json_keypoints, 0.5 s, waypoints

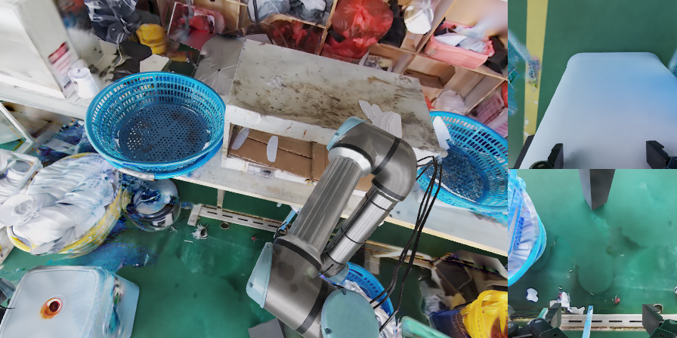R 293 -470 590, 0 -1 -100, 50 86 -1, 87. L 375 636 327, -20 -51 -84, 95 -31 -3, 88. Camera 62 -60 1703, 48 -29 -83, -33 -93 13
{"right": {"points": [293.2, -468.8, 709.9, 265.9, -515.9, 590.3, 320.1, -423.1, 589.6]}, "left": {"points": [398.6, 697.0, 427.7, 426.3, 619.1, 325.4, 324.0, 652.1, 329.1]}}

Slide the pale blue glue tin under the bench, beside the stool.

{"right": {"points": [293.4, -468.3, 710.1, 265.9, -515.4, 590.4, 320.2, -422.5, 589.8]}, "left": {"points": [381.9, 669.8, 433.4, 409.5, 592.9, 330.4, 306.1, 621.7, 337.4]}}
